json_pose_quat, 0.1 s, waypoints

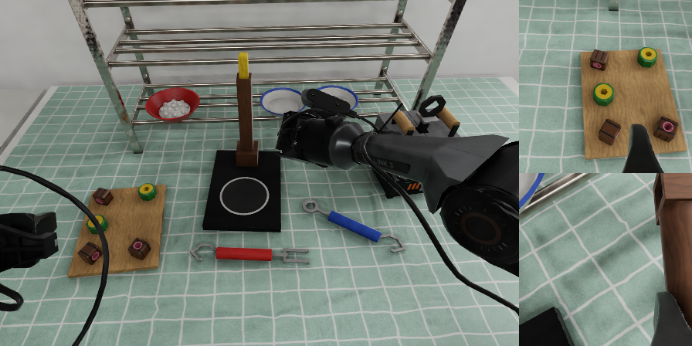R 488 -104 81, 63 -33 -71, -54 -84 -9, 24. L 227 293 216, 79 0 -61, -1 -100 -1, 38. Camera 0 29 528, 69 -2 -72, -3 -100 -1
{"right": {"position": [0.488, -0.104, 0.081], "rotation": [0.067, 0.882, -0.277, 0.377], "gripper": 0.024}, "left": {"position": [0.227, 0.293, 0.216], "rotation": [0.002, -0.897, 0.004, -0.441], "gripper": 0.038}}

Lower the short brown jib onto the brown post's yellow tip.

{"right": {"position": [0.468, -0.084, 0.131], "rotation": [-0.044, 0.887, -0.279, 0.365], "gripper": 0.000}, "left": {"position": [0.228, 0.293, 0.215], "rotation": [0.001, -0.898, 0.002, -0.440], "gripper": 0.039}}
